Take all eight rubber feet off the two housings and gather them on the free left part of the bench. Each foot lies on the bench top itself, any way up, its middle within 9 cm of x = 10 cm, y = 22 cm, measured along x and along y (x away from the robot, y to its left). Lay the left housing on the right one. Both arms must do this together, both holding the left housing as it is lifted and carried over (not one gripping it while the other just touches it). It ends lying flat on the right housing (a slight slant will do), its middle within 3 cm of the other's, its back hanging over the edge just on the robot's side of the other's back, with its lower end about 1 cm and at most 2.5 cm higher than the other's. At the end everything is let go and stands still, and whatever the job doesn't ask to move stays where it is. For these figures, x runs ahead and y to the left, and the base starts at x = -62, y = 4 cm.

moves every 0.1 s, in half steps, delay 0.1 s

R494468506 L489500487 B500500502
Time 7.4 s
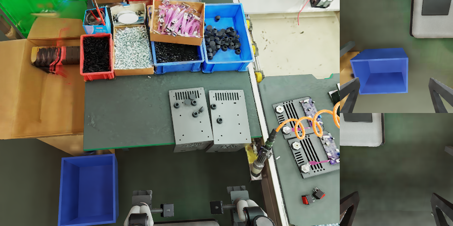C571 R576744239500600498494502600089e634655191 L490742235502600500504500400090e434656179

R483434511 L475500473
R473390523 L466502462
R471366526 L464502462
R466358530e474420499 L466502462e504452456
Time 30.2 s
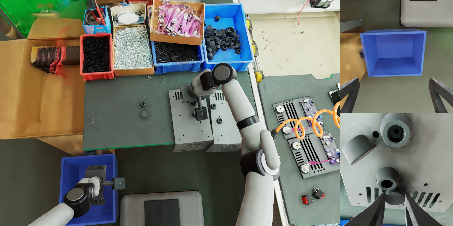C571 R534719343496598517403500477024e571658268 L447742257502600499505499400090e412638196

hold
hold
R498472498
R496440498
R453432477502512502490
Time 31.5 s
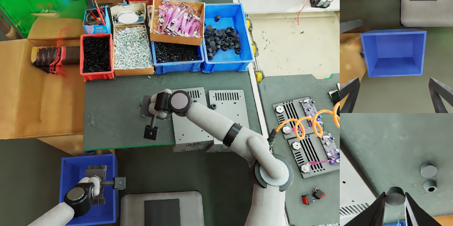C571 R495710319503598517403499524024e566640261 L447742257502600499505499400090e412638197

R436550458500512498490
R471556478
R489548489
R492528498
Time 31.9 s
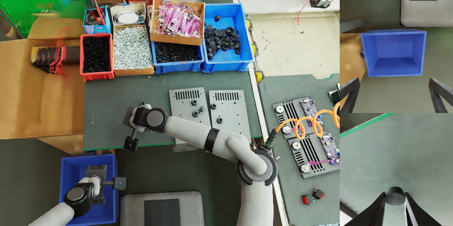C571 R487719314506598517404501529024e560642263 L447742257502600499505499400090e412638197

R496520500
R494510498500498502514
R494504498500498502511
R496502500500500502508
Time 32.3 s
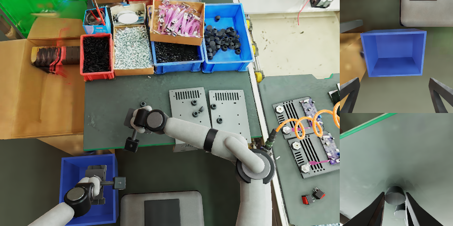C571 R487721314506598516405501530033e560643264 L447742257502600499505499400090e412638197

R496502500
hold
hold
hold
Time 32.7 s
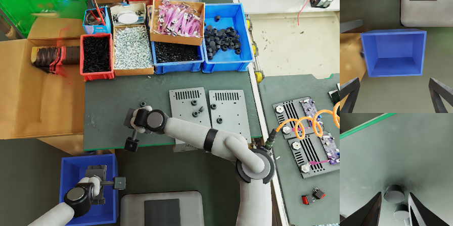C571 R487722314505599516405500530033e561642263 L447742257502600499505499400090e412638197

R500468500
R500438500
R536416506498514502509
R577416516496526502509
R621450527492542504506
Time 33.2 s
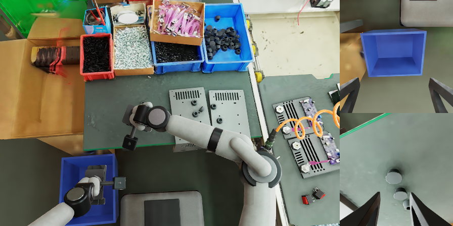C571 R491709314504599514407499536040e565638260 L447742257502600499505499400090e412638197

R636478530492550506500
R639490526490552507500
R637494524488552507500
R627492524490548505500
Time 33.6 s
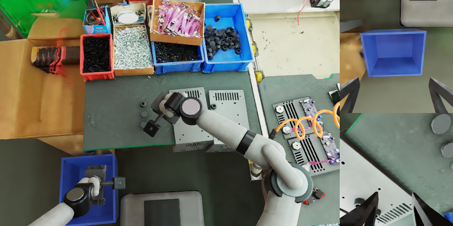C571 R517706320503600507425497566041e578635254 L447742257502600499505499400090e412638196

R621496521490546505500
R591506513492534506500
R568514508494524504500
R532524502496512502500
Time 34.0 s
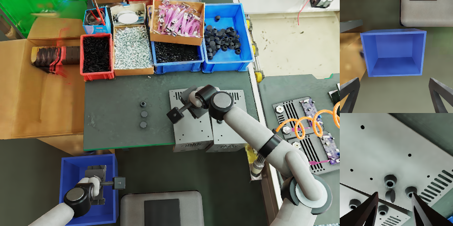C571 R536707324501600502443499582041e585635250 L447742257502600499505499400090e412638196

R512530499496506502500
R502522498
R500510498
hold
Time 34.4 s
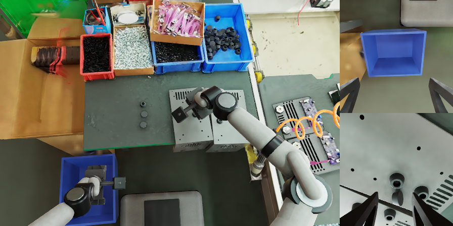C571 R538711324500600500446501584041e586637250 L447742257502600499505499400090e412638197

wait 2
R498520502
R496544502
R498550500
R502540496
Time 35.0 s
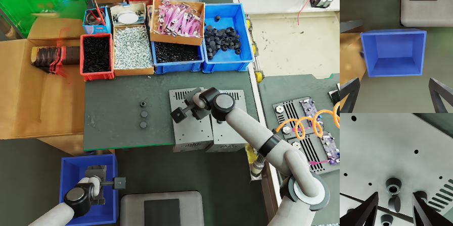C571 R537717324500600500445500584041e586639251 L447742257502600499505499400090e412638197

R502518500
R502510500
R500508500
R502510500
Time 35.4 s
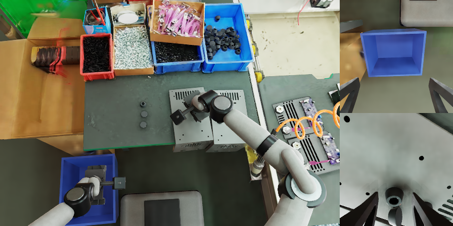C571 R537719324500600500446500584041e586640252 L447742257502600499505499400090e412638197

R502508500500500498472
R502504500500500500472
R502502498500500500483
R500502498500498500491
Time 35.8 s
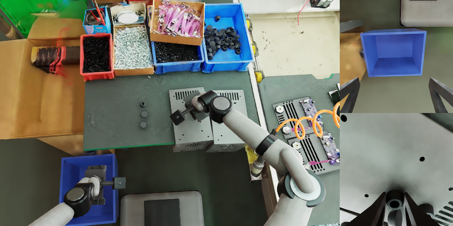C571 R537719324500600500446500584022e586640252 L447742257502600499505499400090e412638197

R502502498500498500491
R502502500500500500491
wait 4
R496466500
R492434500
R442430491500504500490
R395444484502508500490
R358480468498508500490
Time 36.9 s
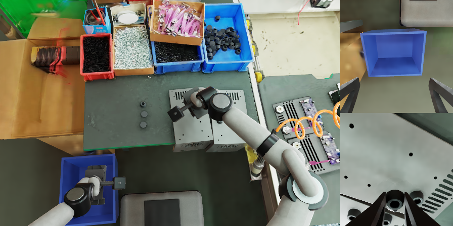C571 R530710324501600502450499587022e581638253 L447742257502600499505499400090e412638197

R346496463498506500490
R350500468498508500490
R351496470500508502490
R351498470500508502490
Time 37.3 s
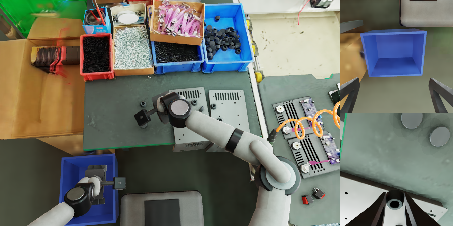C571 R501710318501600500456500590022e566639260 L447742257502600499505499400090e412638197

R354500466498508500490
R381524471498506500490
R409550475498504502490
R457560486
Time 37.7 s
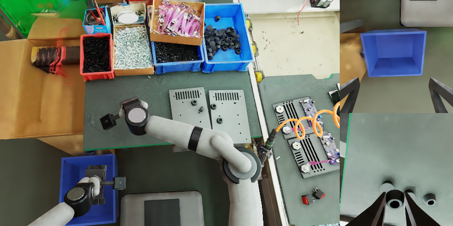C571 R477714313500600500459500591022e550643265 L447742257502600499505499400090e412638197

R488552495
R500530500
R502518502
R500508500500500500514
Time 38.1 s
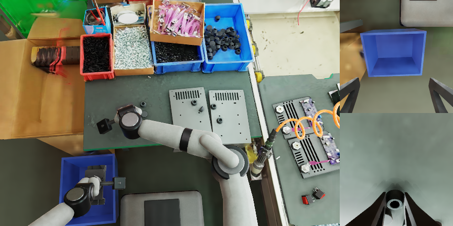C571 R476722312500600500460500592022e547648267 L447742257502600499505499400090e412638196

R500504500500500500512
R498500500500500500509
hold
hold
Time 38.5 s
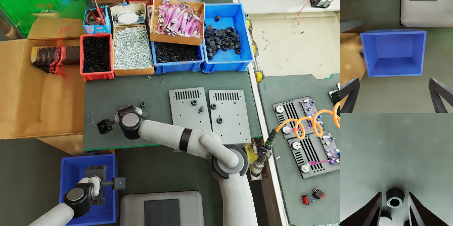C571 R476722312500600500460500592032e547647266 L447742257502600499505499400090e412638196

hold
R500466500
R500434500
R537414510502516500511
R579416521502530500511
R622450533498544498506
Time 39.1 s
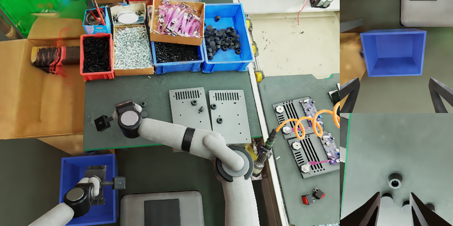C571 R481710313500600501467499594041e551642265 L447742257502600499505499400090e412638196

R640476539498550500500
R642490535500552500500
R640494535500552500500
R638496534498550500500
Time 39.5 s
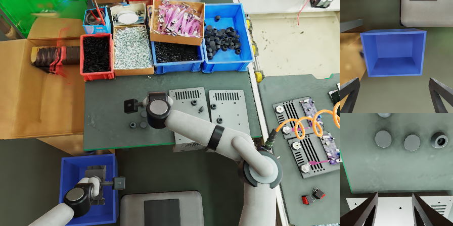C571 R508706321501600500502500600042e564638261 L447742257502600499505499400090e412638196

R638496532500550502500
R632494532500550502500
R628494530500548500500
R597504522498536500500
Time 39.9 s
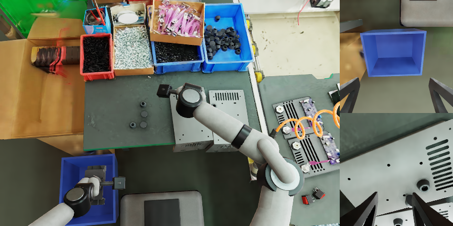C571 R534706327501600500534499594042e574639258 L447742257502600499505499400090e412638196

R567512514500526502500
R534524506500514502500
R514534501498506502500
R502524496
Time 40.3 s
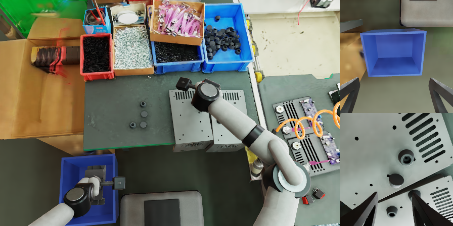C571 R543710329501600500545499589042e578641258 L447742257502600499505499400090e412638196

R498508498
R498496500
R498494500
R500494500
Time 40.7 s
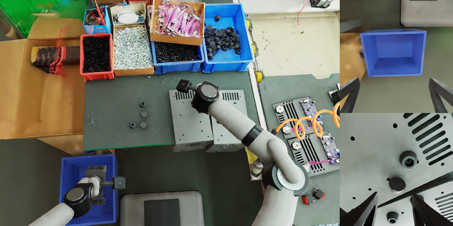C571 R543712329501600499545500589042e578642258 L447742257502600499505499400090e412638196

R500496498
R500496498
hold
hold
hold
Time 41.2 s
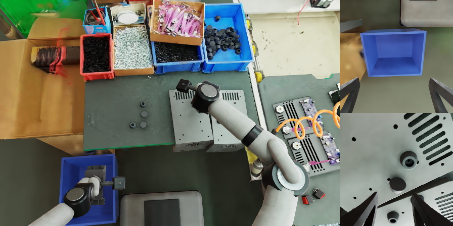C571 R543711329501600499545500589042e578642258 L447742257502600499505499400090e412638196

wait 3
R504520502
R506540506
R504544502
R502538498
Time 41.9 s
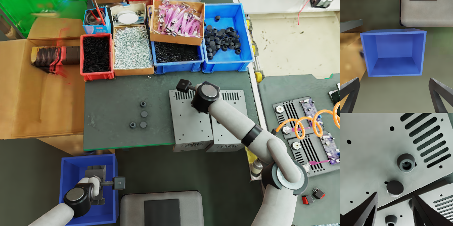C571 R543715329500600500546500589042e579644259 L447742257502600499505499400090e412638196

R502522500
R500512502
R498510502
R498510502
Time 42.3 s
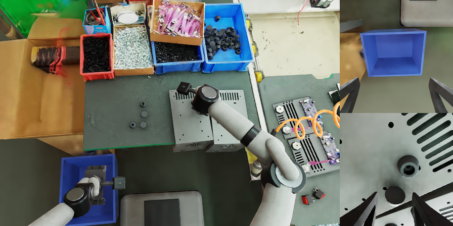C571 R544718329501600499546500589042e579646259 L447742257502600499505499400090e412638196

R500508500500498500466
R500506500500498500466
R498504502500498500479
R498506502500498500485
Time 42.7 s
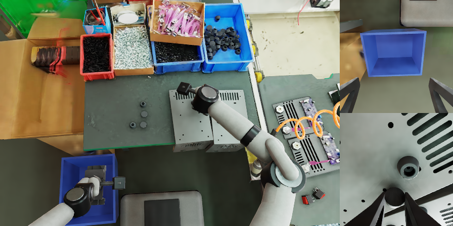C571 R544718329501600499546500589023e579646259 L447742257502600499505499400090e412638196

R498506500500498500485
R500504500500500500485
R500504500
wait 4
R492470500500496500490
R482436497500494500490
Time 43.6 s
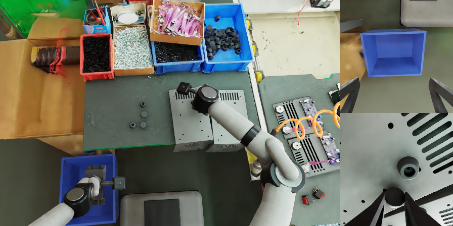C571 R544718329500600499545500589023e578645259 L447742257502600499505499400090e412638196

R430436494500474500490
R380452497504456500490
R347484483500446500490
R345498477500446500490
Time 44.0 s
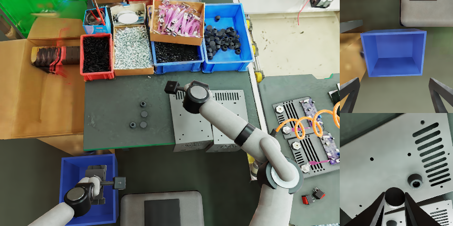C571 R526711328500600500523500597023e571642261 L447742257502600499505499400090e412638197

R349496482500448500490
R353494486500448500490
R355496484500448498490
R353496480500448498490
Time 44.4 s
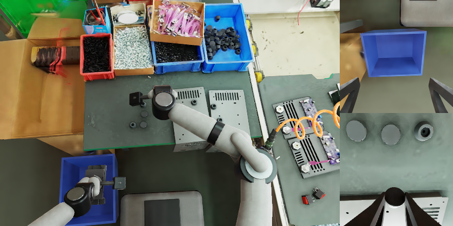C571 R497711326500600500486500599023e557644265 L447742257502600499505499400090e412638197

R369512481500456500490
R387528484500462500490
R439542489498478500490
R476544493498492500490
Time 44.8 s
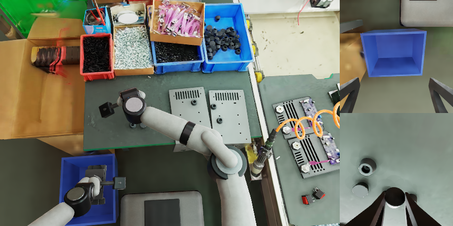C571 R475716323500600500461500592023e544648267 L447742257502600499505499400090e412638197

R498532498
R504518502
R502504504502502498514e492492498
R502498504502502498511e492490496
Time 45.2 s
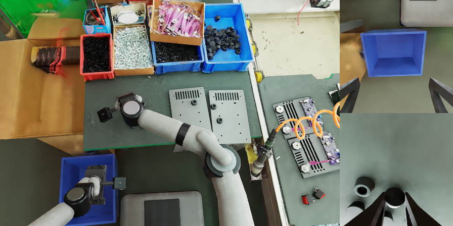C571 R475722323500600499461500592024e542651267 L447742257502600499505499400090e412638197

R502498502502500498509
R498492500
R500492500
R500494500
R500494500
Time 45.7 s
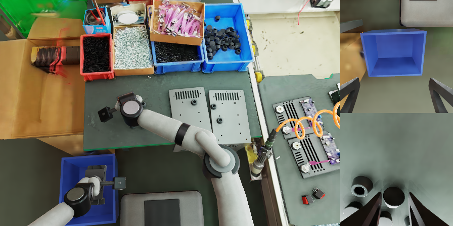C571 R476722323500600500461500592033e542651267 L447742257502600499505499400090e412638197

hold
hold
hold
hold
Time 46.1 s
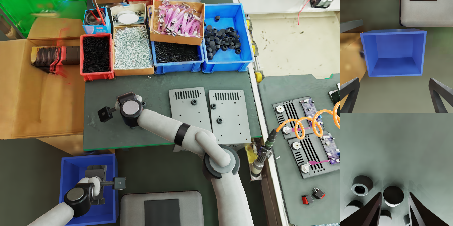C571 R475721323500600500461500592033e542649267 L447742257502600499505499400090e412638197

hold
R500470500
R500440500
R533420510500498500509
R571418522500496500509
R616452535500496500506
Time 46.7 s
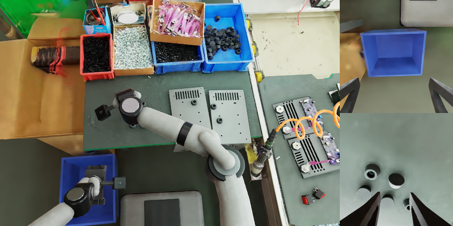C571 R479709323501600500457500590040e547644265 L447742257502600499505499400090e412638197

R634478538502496500500
R640494534500494500500
R640498534498494500500
R636496534500494500500
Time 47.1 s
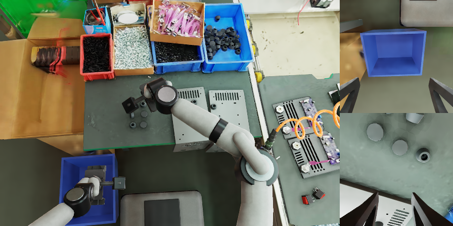C571 R504705330500600500451500587040e563640262 L447742257502600499505499400090e412638196

R636500532500494500500e566490474
R626498530500494500500e552492475
R620496531500496500500
R589502525502496500500
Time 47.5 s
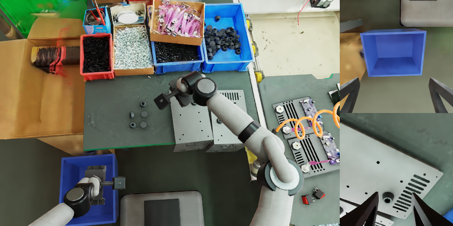C571 R528705335500600499446501584040e574639258 L447742257502600499505499400090e412638196

R563516518
R534532506
R514536503
R506524502
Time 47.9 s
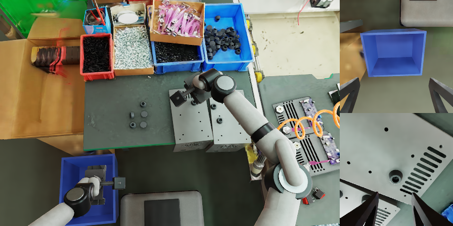C571 R536708337500600500446500584040e578640257 L447742257502600499505499400090e412638196

R504512502
R504502504
R504502504
R502502504
R502502504
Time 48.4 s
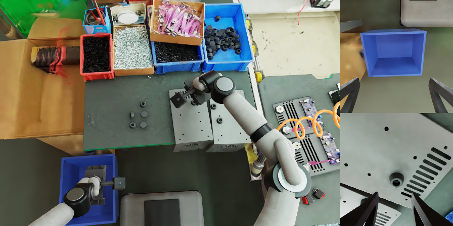C571 R537710336501600499446501584040e578641257 L447742257502600499505499400090e412638196

R504502502
hold
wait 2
R498524500
R494544502
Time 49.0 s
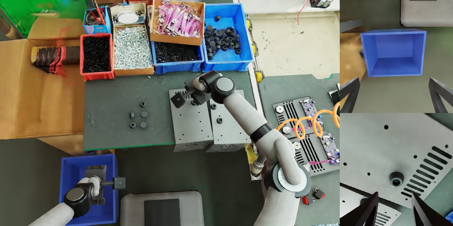C571 R537711337500600500446500584040e578642258 L447742257502600499505499400090e412638196

R496548498
R496540496
R498518500
R498508500
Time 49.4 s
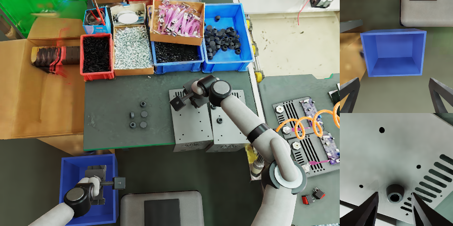C571 R537718337500600500445500584040e578644259 L447742257502600499505499400090e412638196

R500506500
R500508500
R500506500500500500472
R500504500500500500472
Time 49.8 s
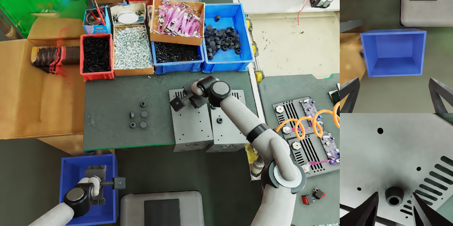C571 R537719337500600500445500584030e578645259 L447742257502600499505499400090e412638196

R500502500500500500483
R500500500500500500492
R500500500500500500492
R500500500500500500492
R494470500
R488438499
R440438496
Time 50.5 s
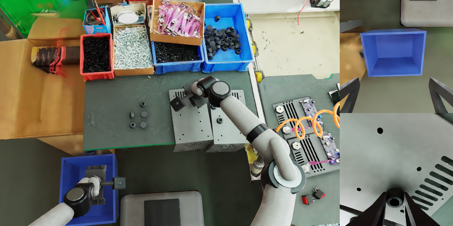C571 R536717337501600499445501584022e576644259 L447742257502600499505499400090e412638197

R390452496
R355486486
R349498484
R355500486
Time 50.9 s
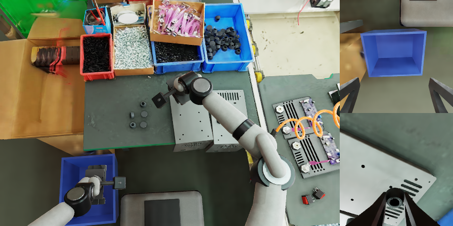C571 R514711336500600501446499584022e566643262 L447742257502600499505499400090e412638197

R360500488
R359504484
R357504484
R379524483
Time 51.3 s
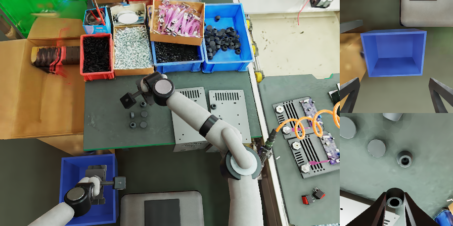C571 R488711336500600501446499584022e548646266 L447742257502600499505499400090e412638197

R401542485
R449552489e442524497
R482546493e472516498
R498528498
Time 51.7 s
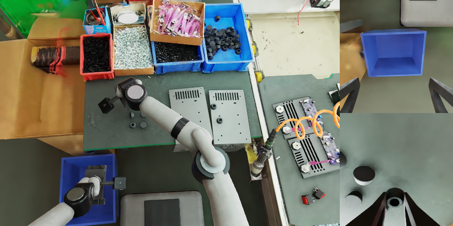C571 R475720334501600501445500584022e535651267 L447742257502600499505499400090e412638197

R496514498
R496508498498500500514
R494504496498500500512
R496500496498500500509
